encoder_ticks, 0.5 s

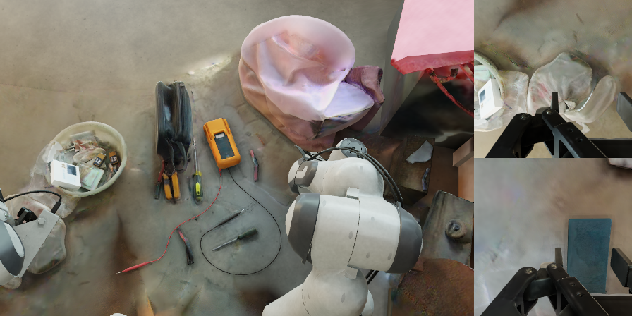R joints 5 6 -31 -156 9 159 77, 352 -444 33, -1 1 -100, 92 -38 -2, 54. L joints 26 -52 -4 -153 -1 107 -32, 284 382 342, 6 8 -99, -81 59 0, 63. Camera -10 -74 1315, 39 -8 -92, -20 -98 0
2106,2119,1697,276,2151,3856,2923,54,2340,1461,2001,309,2040,3269,1688,63

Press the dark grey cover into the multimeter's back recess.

2089,2170,1732,282,2234,3908,2851,54,2340,1461,2001,309,2040,3269,1688,62
